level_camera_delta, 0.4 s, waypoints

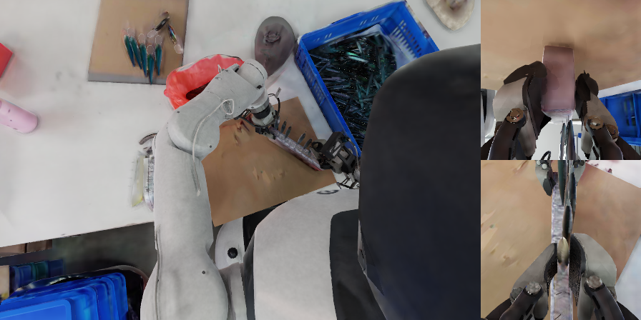R 224 813 225, -71 46 53, 60 1 80, 9. L 111 904 305, 37 87 -31, 60 3 80, 22. Camera 950, 0 98 22, 100 0 0

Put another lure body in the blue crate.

R552457508496499492491 L498501501501500501489
